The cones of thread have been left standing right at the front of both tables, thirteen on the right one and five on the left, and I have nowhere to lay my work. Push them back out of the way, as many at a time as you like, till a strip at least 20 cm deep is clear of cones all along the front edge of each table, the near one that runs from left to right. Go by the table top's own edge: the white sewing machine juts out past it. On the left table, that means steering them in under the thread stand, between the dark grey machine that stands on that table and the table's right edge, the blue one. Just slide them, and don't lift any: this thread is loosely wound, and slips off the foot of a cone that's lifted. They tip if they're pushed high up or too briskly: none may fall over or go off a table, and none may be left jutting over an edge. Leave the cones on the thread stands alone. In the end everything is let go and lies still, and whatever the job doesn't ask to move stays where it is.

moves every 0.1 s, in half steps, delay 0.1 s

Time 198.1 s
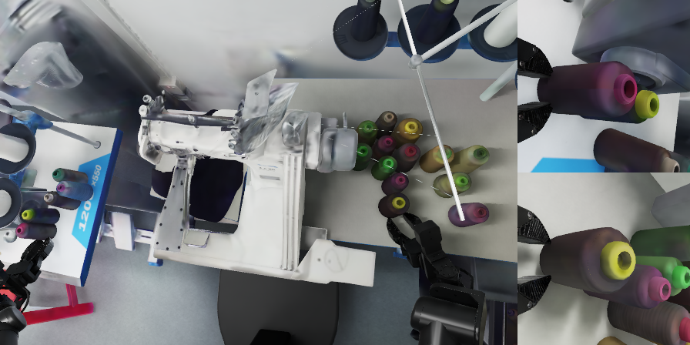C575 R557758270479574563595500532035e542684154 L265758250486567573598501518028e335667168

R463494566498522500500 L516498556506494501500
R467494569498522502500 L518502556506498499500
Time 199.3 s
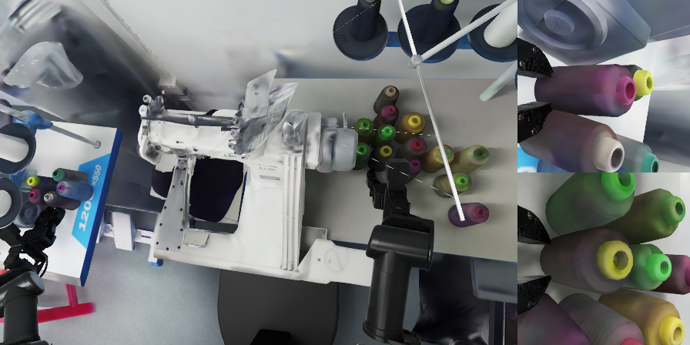C575 R549758302501578562600500498035e529693185 L271757277484560578598500520028e338673181

hold
hold
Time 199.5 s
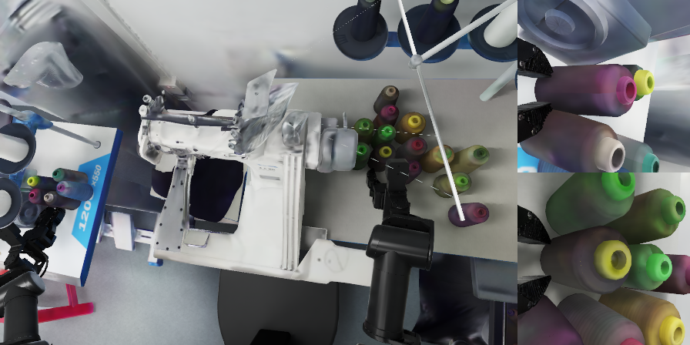C575 R549758302501579562600500498035e529693185 L271757277484560578598500520028e338673181

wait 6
R499498488 L501496492
R501498476 L502492482
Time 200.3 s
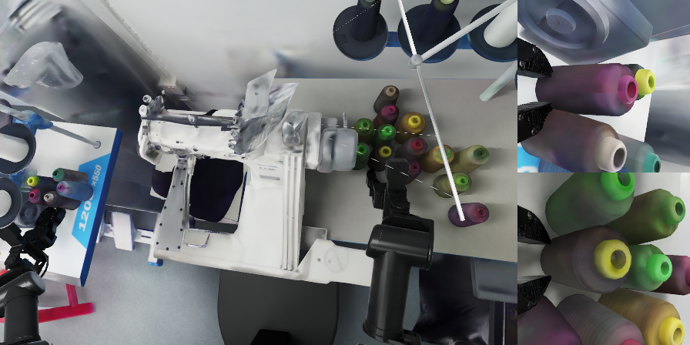C575 R548757302501578562600500499035e529693184 L271757276484560578598500520028e338673180

R508500459500504500500 L506486462
R513502449502506500500 L507480448
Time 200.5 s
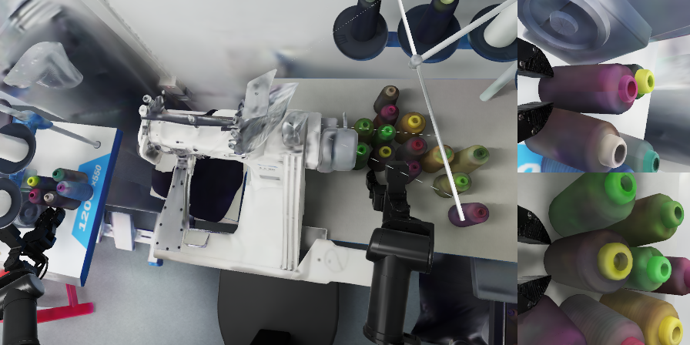C575 R549756300501578563600500498035e529693182 L272756275484560579598500520028e338672177

R532504449504514498500e500502444 L509472431498500500540
R548506449506520499500e496500443 L508466420498500500540
